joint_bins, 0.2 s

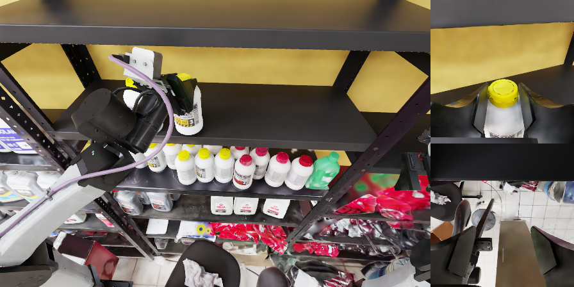R joints -36 98 124 -93 -16 -33, 275 -563 195, 46 1 -89, 1 -100 -1, 87. L joints -49 93 113 3 -24 11, 362 103 473, 86 -35 36, -37 -93 -2, 47. Camera -49 9 703, 68 3 -74, 5 -100 0

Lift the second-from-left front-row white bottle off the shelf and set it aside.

128 128 128 128 128 128 255 128 128 129 126 128 128 6
